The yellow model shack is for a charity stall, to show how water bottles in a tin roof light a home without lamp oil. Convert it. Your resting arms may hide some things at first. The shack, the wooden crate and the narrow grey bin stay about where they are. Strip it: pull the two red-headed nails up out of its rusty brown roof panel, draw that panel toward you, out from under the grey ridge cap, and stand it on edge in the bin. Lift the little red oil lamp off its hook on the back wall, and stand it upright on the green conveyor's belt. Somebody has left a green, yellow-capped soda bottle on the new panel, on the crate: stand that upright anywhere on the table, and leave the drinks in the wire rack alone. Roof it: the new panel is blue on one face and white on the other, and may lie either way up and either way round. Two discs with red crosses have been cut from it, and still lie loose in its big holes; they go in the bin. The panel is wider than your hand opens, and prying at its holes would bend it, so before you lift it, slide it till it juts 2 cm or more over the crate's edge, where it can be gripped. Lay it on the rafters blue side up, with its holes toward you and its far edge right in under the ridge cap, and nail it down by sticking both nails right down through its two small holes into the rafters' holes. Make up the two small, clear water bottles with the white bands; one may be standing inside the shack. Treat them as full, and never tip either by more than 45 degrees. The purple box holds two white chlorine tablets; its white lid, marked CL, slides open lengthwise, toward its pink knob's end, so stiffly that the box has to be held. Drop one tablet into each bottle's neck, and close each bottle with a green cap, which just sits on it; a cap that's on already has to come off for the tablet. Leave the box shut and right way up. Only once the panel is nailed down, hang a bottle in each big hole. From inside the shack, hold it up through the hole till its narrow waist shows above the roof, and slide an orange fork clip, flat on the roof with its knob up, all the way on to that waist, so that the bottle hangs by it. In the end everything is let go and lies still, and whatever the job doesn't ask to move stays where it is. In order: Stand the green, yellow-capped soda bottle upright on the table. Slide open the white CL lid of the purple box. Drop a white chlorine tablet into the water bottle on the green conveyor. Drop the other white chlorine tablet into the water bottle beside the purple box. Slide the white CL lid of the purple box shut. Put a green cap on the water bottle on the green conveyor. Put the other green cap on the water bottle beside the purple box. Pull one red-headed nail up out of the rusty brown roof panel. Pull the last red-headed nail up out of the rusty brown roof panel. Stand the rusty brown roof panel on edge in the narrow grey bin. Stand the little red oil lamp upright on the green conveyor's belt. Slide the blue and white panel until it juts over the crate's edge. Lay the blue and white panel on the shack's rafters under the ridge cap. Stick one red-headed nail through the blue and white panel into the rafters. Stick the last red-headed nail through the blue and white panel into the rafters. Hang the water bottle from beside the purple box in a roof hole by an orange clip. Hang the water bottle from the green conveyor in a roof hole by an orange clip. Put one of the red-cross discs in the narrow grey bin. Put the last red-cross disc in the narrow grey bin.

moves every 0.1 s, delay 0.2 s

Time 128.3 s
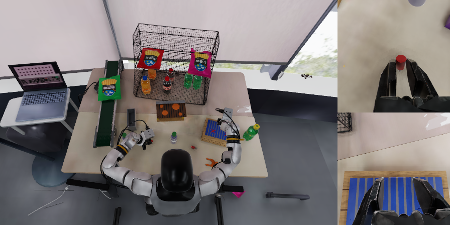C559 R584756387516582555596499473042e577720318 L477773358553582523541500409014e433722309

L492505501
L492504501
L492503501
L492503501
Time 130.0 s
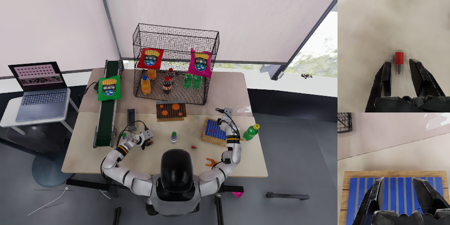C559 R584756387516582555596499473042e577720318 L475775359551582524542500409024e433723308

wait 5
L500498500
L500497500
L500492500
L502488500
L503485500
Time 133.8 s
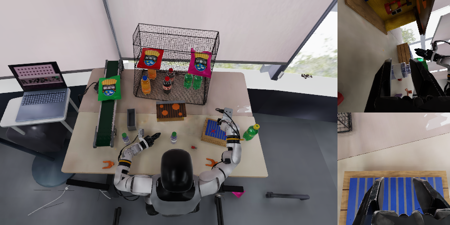C559 R584756387516582555596499473042e577720318 L489761368574514566533407484025e444746296

L513472519494489481500e530516504
L515467524494490481500e534514512
L514463527495491483500
L510471521496495488500
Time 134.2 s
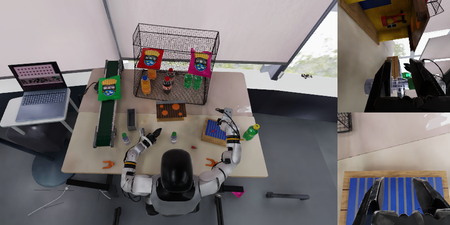C559 R584756387516582555596499473042e577720318 L491755374565506576514401495025e451751295

L510478513497497491500
L509488505498500494500e517503506
L509492500500501496500e514503503
L509495497501503498500
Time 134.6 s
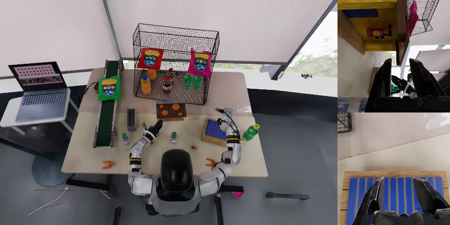C559 R584756387516582555596499473042e577720318 L492747382557502582502400501025e458753300

L508497497501503500500
L510497496501503500500
L510496496501503500500
L509495497502503499500
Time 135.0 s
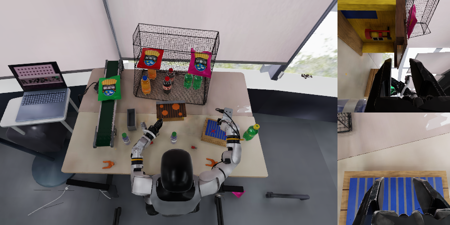C559 R584756387516582555596499473042e577720318 L492746383557501582500400502025e461753301

L506497498
L504498499
L502499499
hold
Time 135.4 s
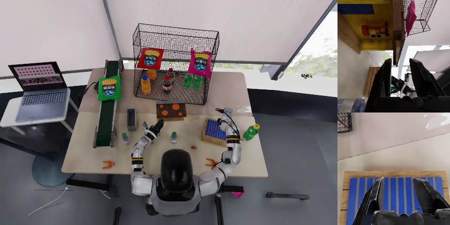C559 R584756387516582555596499473042e577720318 L494745382558500581500400500025e461753301

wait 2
L502500502
L503500503
L506501508
L507502511499499501500e517499510
L509503514e521499512
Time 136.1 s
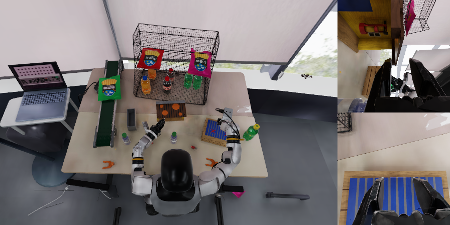C559 R584756387516582555596499473042e577720318 L495745383559499580499400500025e462753302

L508505513498498502500
L503506512498498503500
L504505509
L504503508
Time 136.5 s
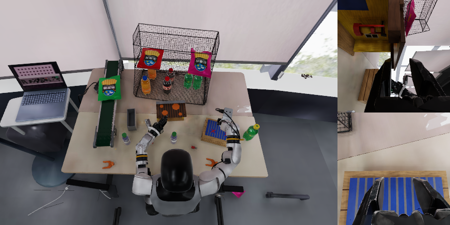C559 R584756387516582555596499473042e577720318 L499744387559499581498400500025e467753306

L505503508e511498506
L506502507e512497506
L504503506
L502503506
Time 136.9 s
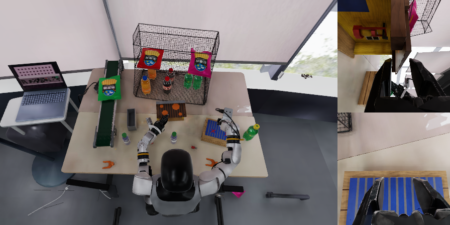C559 R584756387516582555596499473042e577720318 L500745390558500581498400501025e469752308

L503502503
L502501502
hold
hold
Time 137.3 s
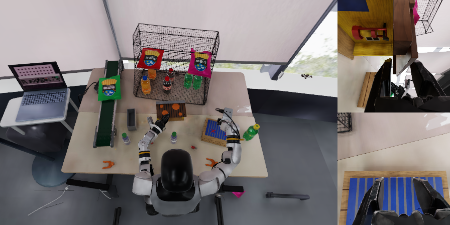C559 R584756387516582555596499473042e577720318 L501745391558500581499400501025e471751309

L501500501500499501474
L501500501500499501474
L501500500500500501487
hold
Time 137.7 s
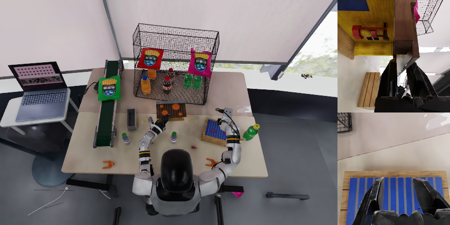C559 R584756387516582555596499473042e577720318 L501745391558501581499400501008e471751309

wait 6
L500501499
L500501497
L500500493
L501499489
L501496486
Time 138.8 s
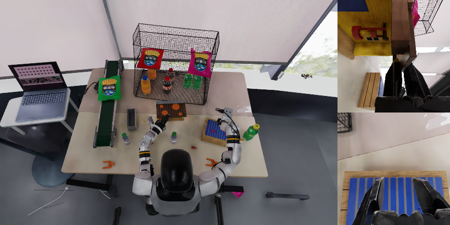C559 R584756387516582555596499473042e577720318 L501745391558501582500400501004e472751309

Re500500499 L501496490e505504492
L500494491e506503493
Re500501499 L501494494e502502495
L501490492
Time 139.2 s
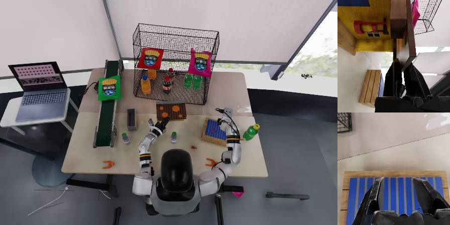C559 R584756387517582555596499473042e577720318 L501745388557502582501400502004e473753306

Re500501499 L501490494e499502496
L500486493
L496478496503500502496
L490470498505499505496
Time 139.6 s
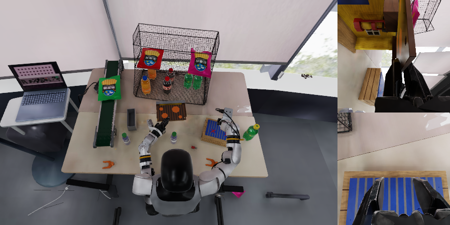C559 R584756387517582555596499473042e577720318 L501744386557504582502400503004e473753305

L481459504507498510496
L472452509508497514496e490485526
L467447512509497517496e486478534
L465448513509497518496
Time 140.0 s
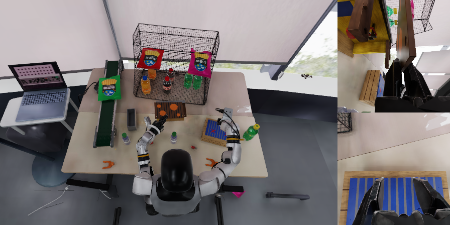C559 R584756387517582555596499473042e577720318 L497734386555507583512401500004e470751308

L461451514508496519496
L465453514507497519496
L465456513506497518496e479458527
L467460513506498518496e483456523
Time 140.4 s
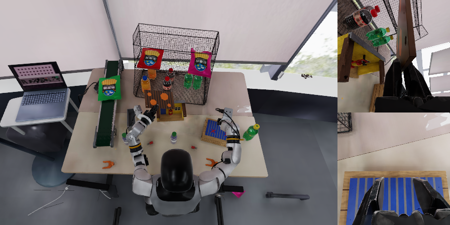C559 R584756387517582555596499473042e577720318 L483716392548511587537408491004e463741320

L467478509502498519496
L467495506498497520496
L473513500495498520496
L477521497494499520496
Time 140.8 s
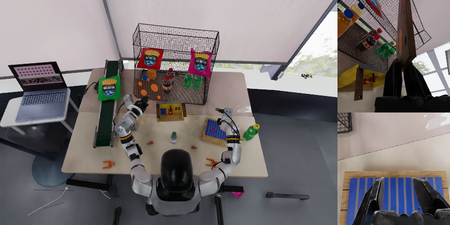C559 R584756387517582555596499473042e577720318 L471703395541518589559420489004e455727327

L477526495493499520496e489494496
L477528494492499520496e489495495
L475528494492498520496
L472526494493497521496
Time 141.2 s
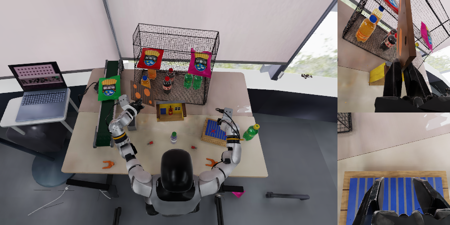C559 R584756387517582555596499473042e577720318 L462711394532536588578437497004e449723325

L475527494492498521496
L474527494492498521496
L474525494493498520496e482494486
L473526495493497520496e481494485
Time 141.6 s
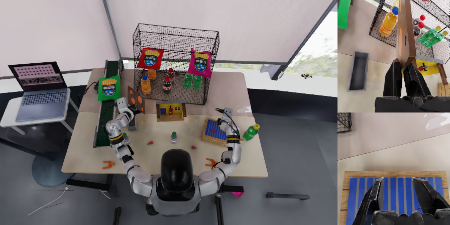C559 R584756387517582555596499473042e577720318 L453722392518552584591459506004e445722322

L474522496494497519496
L481520497495499517496
L482514498497498513496
L485507499499498509496
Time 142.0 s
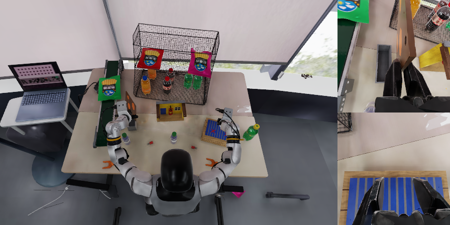C559 R584756387517582555596499473042e577720318 L445733389502563577598483511004e440721318

L490500501501498504496
L493496501
L495497501
L495500501e494498494
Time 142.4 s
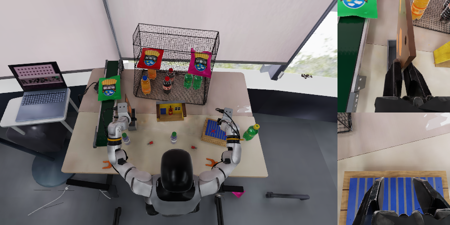C559 R584756387517582555596499473042e577720318 L442737388495566575599495512004e439721317

L494509501e493502491
L495515501502499498496
L498518502503500497496
L494513503504499499496
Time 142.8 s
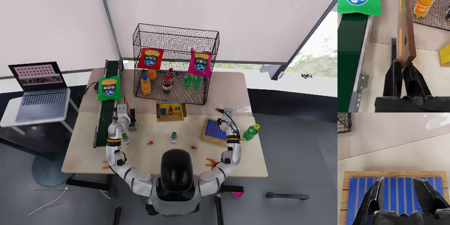C559 R584756387517582555596499473042e577720318 L440742388493567574599497513004e437722315

L494509504504499499496
L494505504504499499496
L493503503503499499496
L492502503503499499496
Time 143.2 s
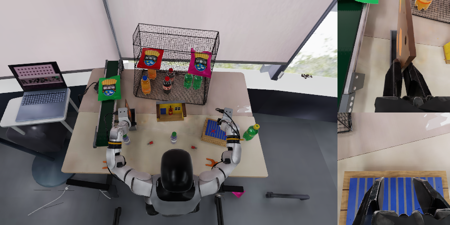C559 R584756387517582555596499473042e577720318 L440749388494567574599495512004e437725313

L493498503503499499496
L490498502503498499496
L489498501502498499496
L489498501
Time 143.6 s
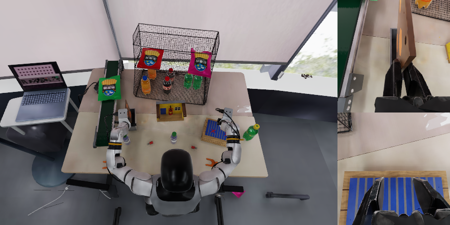C559 R584756387517582555596499473042e577720318 L439752388495566575599495511004e437726312

L489499500
L489501500
L490501500
L490501499
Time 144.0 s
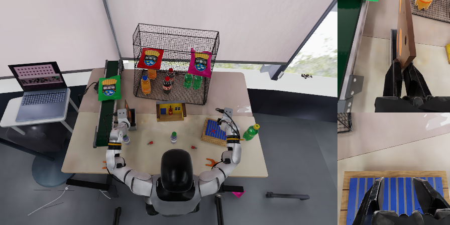C559 R584756387517582555596499473042e577720318 L439752388496565576599494511004e436726311

L491501498
L492501498
L492501498
L492500498
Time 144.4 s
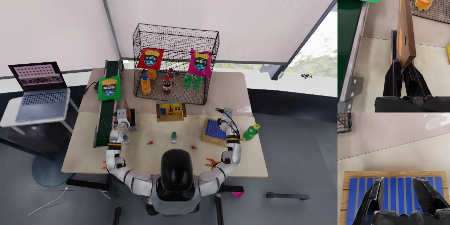C559 R584756387517582555596499473042e577720318 L438752389496565576599493511004e436726311

L492500498
L494500498
L496500499
L498500499
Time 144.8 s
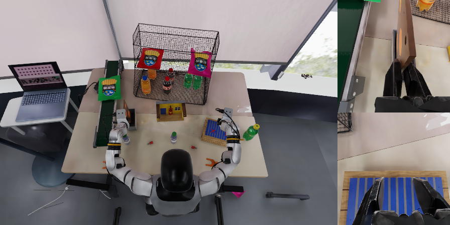C559 R584756387517582555596499473042e577720318 L437752388495565576599493512004e436726311

hold
hold
hold
L500501500500500500520
L500500500500500500520
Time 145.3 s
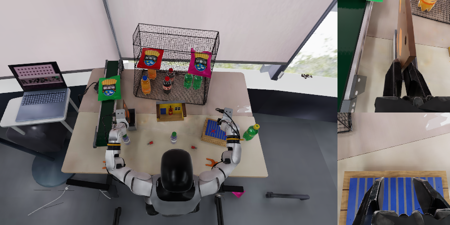C559 R584756387517582555596499473042e577720318 L436752388495565576599493512004e436726311

L502498502501500500515
L503495503
L503495503
L504496503
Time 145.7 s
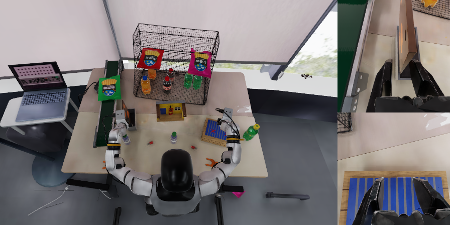C559 R584756387517582555596499473042e577720318 L435754387493567574599495514023e436726311

L503497503
L502498502
hold
hold
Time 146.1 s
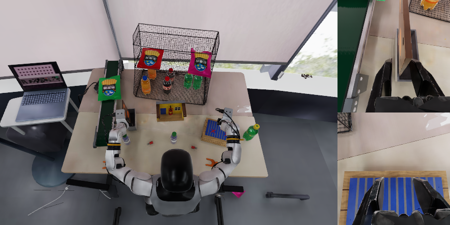C559 R584756387517582555596499473042e577720318 L436752388493565575599495514023e436726311

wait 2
L501499498
L501497495
L501492490
L501488486
L502482483
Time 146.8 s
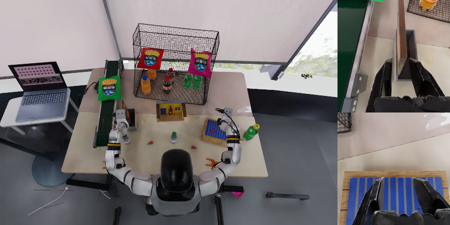C559 R584756387517582555596499473042e577720318 L436752387493565575599495513023e436726310

L506480483
L517476487502501499507
L527474491502501499507
L535475496501502500513
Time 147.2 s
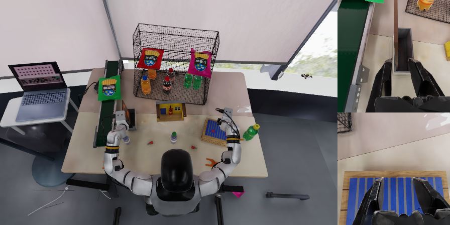C559 R584756387517582555596499473042e577720318 L438747382493565576599495513025e435727308

L537477499501502500510
L536482499500502500505
L537489501499503500506
L539491503500503500506
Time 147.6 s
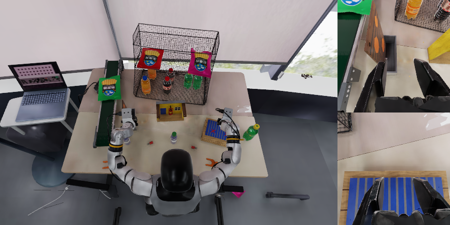C559 R584756387517582555596499473042e577720318 L449737382494562578599495512039e438727313

L537495504500503501500
L537500505501504501500
L538504508502504501500
L537506509503504502500
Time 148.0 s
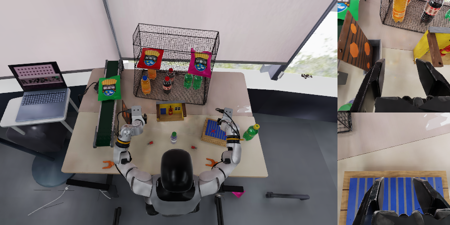C559 R584756387517582555596499473042e577720318 L463733384497561579600495508044e444727319

L535506511503503502500
L536507512504503502500
L537508512503503502500e528508510
L537509512503503503500
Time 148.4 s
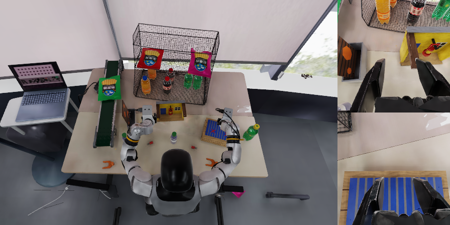C559 R584756387517582555596499473042e577720318 L477734387502558581600495502044e451729324

L537508512504504503500
L535508513504504503500
L536509513504504502500
L537510513504504502500
